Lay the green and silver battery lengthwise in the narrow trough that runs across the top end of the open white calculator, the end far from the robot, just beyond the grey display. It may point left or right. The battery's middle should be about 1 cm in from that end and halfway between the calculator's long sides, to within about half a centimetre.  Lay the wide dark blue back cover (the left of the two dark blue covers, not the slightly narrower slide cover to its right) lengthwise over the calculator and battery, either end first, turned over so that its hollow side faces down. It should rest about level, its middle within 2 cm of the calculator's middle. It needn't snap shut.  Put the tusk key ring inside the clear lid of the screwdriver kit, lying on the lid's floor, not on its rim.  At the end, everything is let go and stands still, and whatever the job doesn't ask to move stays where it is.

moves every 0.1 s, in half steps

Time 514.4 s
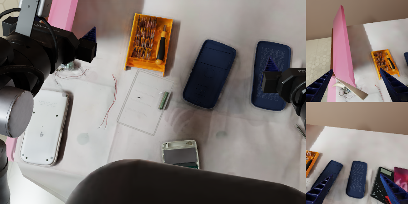C574 R571667318501559581600498500104e564663214 L462669338525558577595500469104e434664234

R493506496492504502460
R486510494487508504460
R471514492478512504471e519490544
R466520489473516506490e525486559
R462520490470514504500
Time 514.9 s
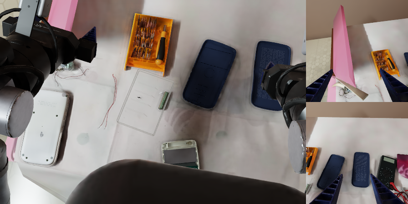C574 R566671315507573568599501488061e568659224 L462669338525558577595500469104e434664234

R461522488468516505500
R459522487469518507500e677396588
R473528479463520502500e679354602
R476532476459522501500e609364604
R481530478460524499500e546390595
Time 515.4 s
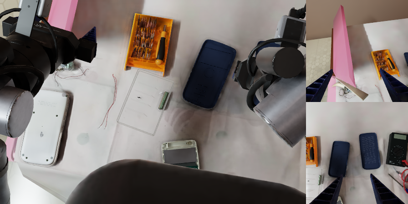C574 R555677311509590543596504471061e591639245 L462669338525558577595500469104e434664234

R478522490471522500500
R468522490476522505500
R467520493485528504500e478474540
R466518499493532504500e476482534
R465520500495534504500
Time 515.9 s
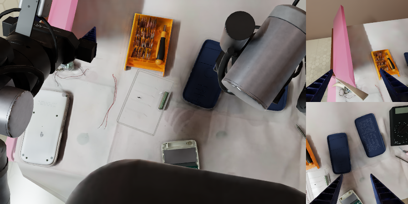C574 R547683310514596525585502447061e587630257 L462669338525558577595500469104e434664234

R465520500497536503500
R465518502497536503500
R467518501497534505500
R466520499497536505500
R466520499497536503500e473490520
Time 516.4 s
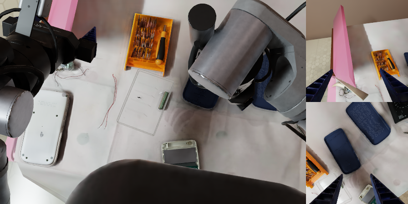C574 R537688309516597518562504421061e578631262 L462669338525558577595500469104e434664234

R465518500497536503500e471486523
R465518502499536502500
R465520500497534503500
R465518500497536505500
R467518501497538505500e475488515
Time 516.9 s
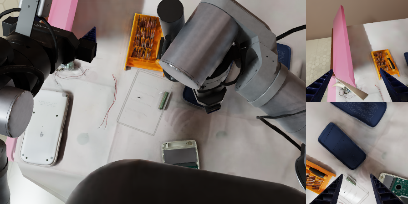C574 R528692309517598510531504405061e569631265 L462669338525558577595500469104e434664234

R467518501497536505500e478482517
R470518503499534502500
R464520498497536503500
R463518500497536503500
R465516502499536504500e475484514
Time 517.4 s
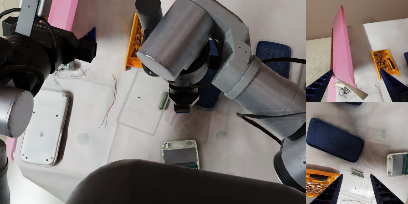C574 R518697309515599502498502400061e561630268 L462669338525558577595500469104e434664234

R480510502499522502500e496476514
R488510503500518500500
R482512503499524502500
R477512500499520502500
R490506501498512501500e497478511
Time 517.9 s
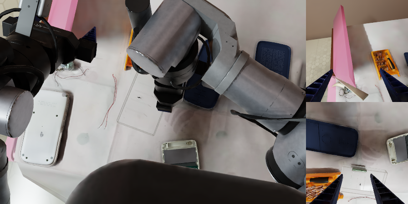C574 R513700309513599498479501402061e558628269 L462669338525558577595500469104e434664234

R490506501499510502500e502474514
R497506505502512499500
R492506500500512500500
R489506499500510500500
R490506501498510501500e494484508
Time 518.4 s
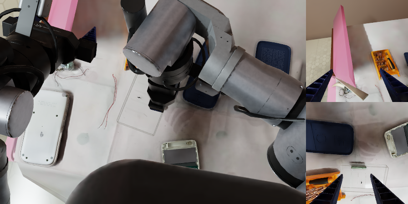C574 R510701309511599496470500405061e557625271 L462669338525558577595500469104e434664234

R488506501499512502500e495480510
R499504504502508499500
hold
hold
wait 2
R502510499
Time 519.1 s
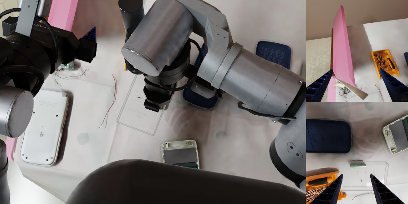C574 R509702310510599496465500406061e556623272 L462669338525558577595500469104e434664234

R501520498
R501530496
R498534492
R500534494
R501532496e492502500
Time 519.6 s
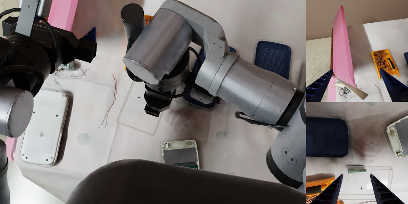C574 R509709309510599496465500406061e556626271 L462669338525558577595500469104e434664234

R501528498e490498501
R502522501
R500512500
R499504498
R500502500499498498471
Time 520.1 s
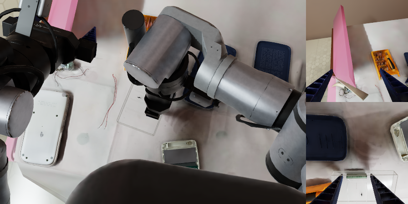C574 R509713309511599496465500406055e555626271 L462669338525558577595500469104e434664234

R500502500499498498471
R500500500500500500484
R499500498500500500491
R500500500500500500491
R500500500500500500491
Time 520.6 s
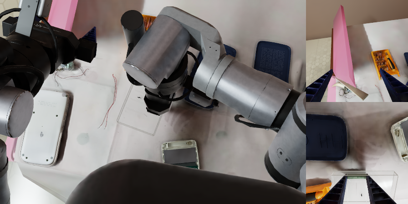C574 R509713309511599496466500406042e555626271 L462669338525558577595500469104e434664234

R500486500
R500474500500498500490
R499466498500488500490
R499464496500480500490
R499472496502472499490
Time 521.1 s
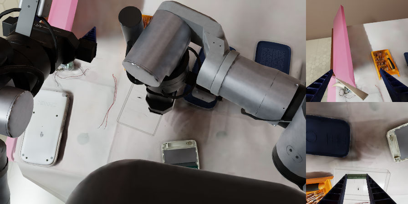C574 R510707308512599497476500403042e557623272 L462669338525558577595500469104e434664234

R499478496502464499490
R502482491501462498490
R504482491501464498490
R504484491501462498490
R504484493501462498490
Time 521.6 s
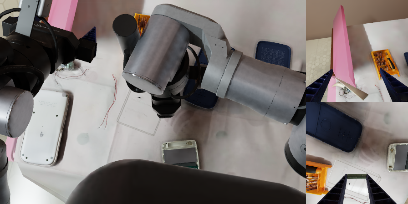C574 R510703306513599503510502401042e560621273 L462669338525558577595500469104e434664234

R503488489499464498490
R502492487500464500490
R504496484502462499490
R505500482501462498490
R505502482501462498490
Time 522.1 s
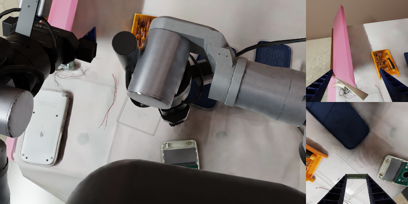C574 R511701302513599508544502410042e564619273 L462669338525558577595500469104e434664234

R504500484502462499490
R506500484502464499490
R505502482501464498490
R505502482501462498490
R503500482502462499490
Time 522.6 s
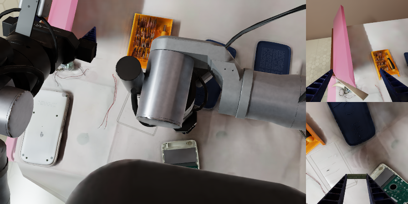C574 R513702298510599513572502430042e568618272 L462669338525558577595500469104e434664234

R506500484502462499490
R506500484501462498490
R506500484501464498490
R504500484502464499490e515506494
R504502484502462499490e517506493
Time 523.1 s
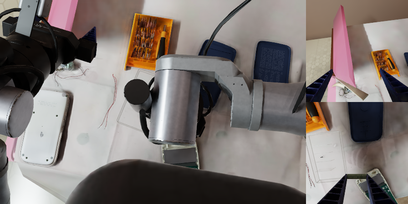C574 R514702293506598518591502459042e573617271 L462669338525558577595500469104e434664234

R503502480501464498490
R503500482501464498490
R505500482502462499490
R504500491502478499490
R504500491499482498490
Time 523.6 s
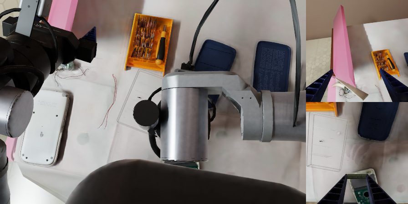C574 R515702289502598519599501486042e576616270 L462669338525558577595500469104e434664234

R502500491499476498490
R504500491502476499490
R504500491502478499490e512506492
R503500489500476500490e510506493
R502500487500476500490
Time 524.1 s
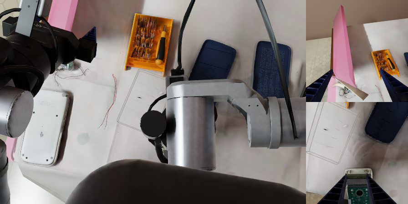C574 R516703287498598520600500508042e578616269 L462669338525558577595500469104e434664234

R502500493502486499490
hold
hold
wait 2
R500506500
R501514498500504500490
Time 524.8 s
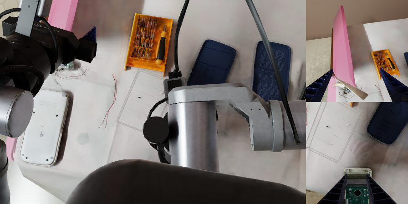C574 R516703286498598521599500512042e579616269 L462669338525558577595500469104e434664234

R505522494
R504528493498504501490
R504528493
R503526495499504498490
R501522496
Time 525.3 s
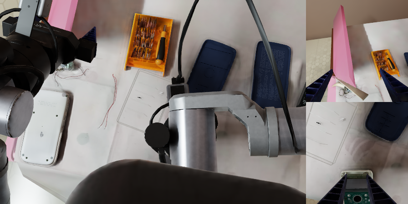C574 R517709285499598521600500508042e579620268 L462669338525558577595500469104e434664234

R499518498
R499510498
R499504498
R499502498498500501514
R499502498498500501510
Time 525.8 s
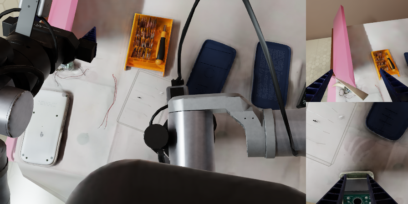C574 R517711285499598520600499508048e578621267 L462669338525558577595500469104e434664234

R500502500500500500506
hold
hold
hold
R499486498
R499470498
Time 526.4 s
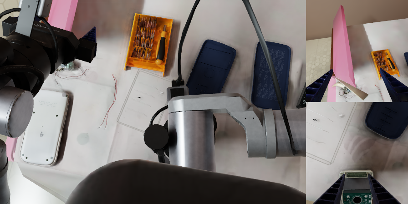C574 R518710284499598520600499508052e579620268 L462669338525558577595500469104e434664234

R499446502
R499430502
R497454505e508490500
R497484505e505506496
hold
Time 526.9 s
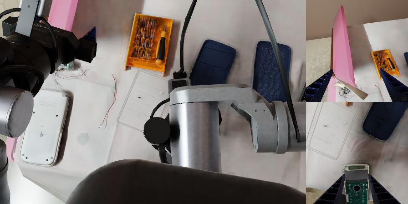C574 R518700285499598520600499508052e580617268 L462669338525558577595500469104e434664234

hold
hold
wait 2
R507502519500508500540
R517502539502516501540
R527502557502524501538
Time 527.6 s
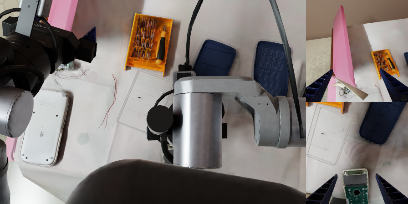C574 R520700290500598521600500501090e581616268 L462669338525558577595500469104e434664234

R533502565502526499519
R530502560504524499507
R527502559504524499500
R528502563504526499500e497510497
R527502559502524499500e495512497
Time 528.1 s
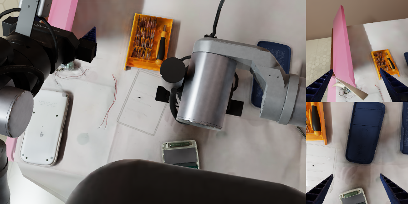C574 R527701305506597523598499479103e581617268 L462669338525558577595500469104e434664234

R518504534500514500500
R515502529502512501500
R510502528502512501500
R513500530502512499500
R511500524500510500500
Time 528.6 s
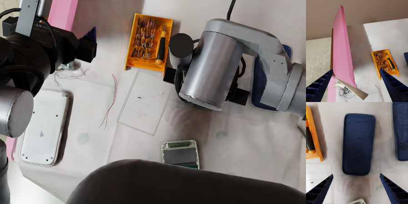C574 R531702313508597523595499469103e580618268 L462669338525558577595500469104e434664234

R508500521500508500500
R507500517502506499500
R504498513502506501500
R504498513
R506500515500506500500
